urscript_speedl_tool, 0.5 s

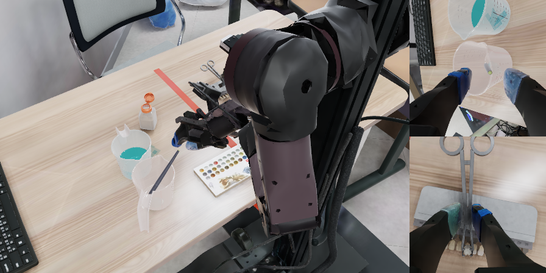R 56 710 875, -52 69 49, 69 0 73, 8. L -48 610 533, -70 70 10, 69 63 36, 32. Camera 748, 0 74 67, 100 0 0

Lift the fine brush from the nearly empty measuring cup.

speedl(in_tool([0.000, 0.000, 0.000, 0.00, 0.00, 0.00]), a=5) # right
rq_move(255) # right
speedl(in_tool([-0.016, 0.004, 0.025, 0.00, -0.13, 0.02]), a=5) # left
rq_move(182) # left
